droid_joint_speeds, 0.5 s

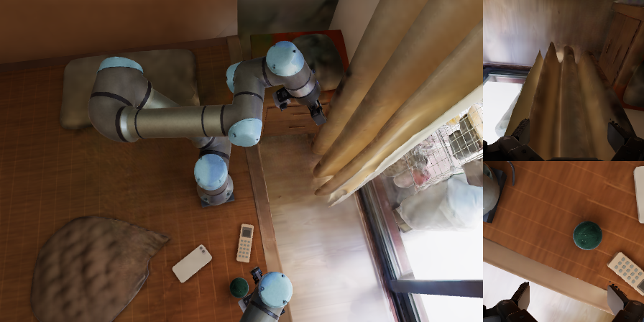R joints 138 -117 128 -98 -91 30, 93 -66 216, -2 -4 -100, -32 95 -3, 88. L joints 72 -127 112 -103 -82 -16, 369 416 432, 48 -1 -88, 0 100 -1, 88. Camera 29 -19 1284, 8 35 -93, 98 -22 0

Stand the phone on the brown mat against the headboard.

[0.69, 0.52, -0.05, -0.40, 0.14, 0.52, 0.00, 0.00, 0.00, 0.00, 0.00, 0.00, 0.00, 0.00]
